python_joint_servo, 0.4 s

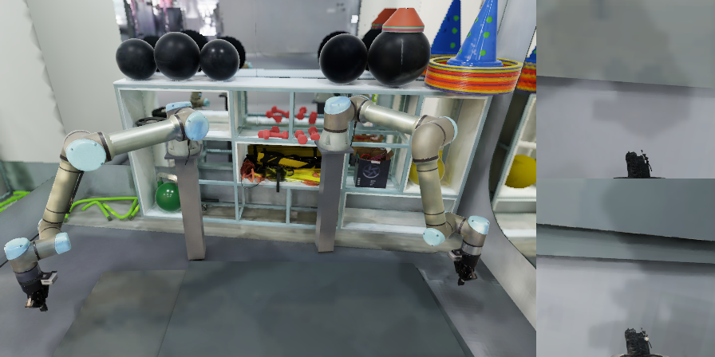R joints 305 2 66 -162 -92 305, -484 -861 -719, -6 0 -100, 100 0 -6, 0. L joints 210 4 57 -152 -89 30, -482 914 -712, -3 0 -100, -100 -1 3, 0. Camera -1486 89 349, 89 -8 -45, -9 -100 0
right.servo_j([5.326, 0.041, 1.148, -2.823, -1.609, 5.331])
right.gripper.move(0.000)
left.servo_j([3.670, 0.067, 0.997, -2.654, -1.554, 0.532])
left.gripper.move(0.000)

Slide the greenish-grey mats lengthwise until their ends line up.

right.servo_j([5.341, 0.345, 0.781, -2.759, -1.610, 5.347])
left.servo_j([3.644, 0.360, 0.673, -2.633, -1.539, 0.506])
